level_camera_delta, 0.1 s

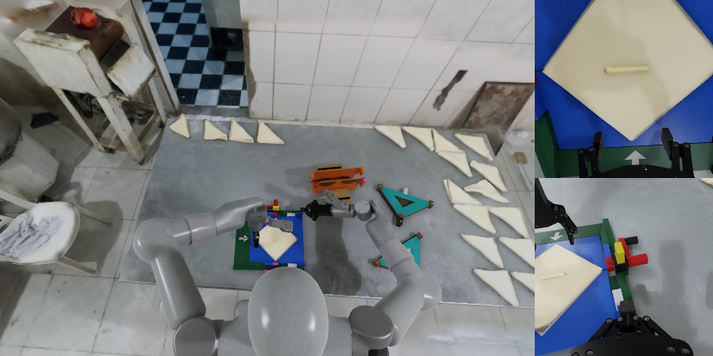R 159 1162 484, -91 38 18, 20 1 98, 0. L -45 1192 376, 0 100 0, -1 0 -100, 71. Camera 1227, 0 87 49, 100 0 0

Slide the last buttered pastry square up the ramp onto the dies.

R500500500500500500500 L499492498500500500500
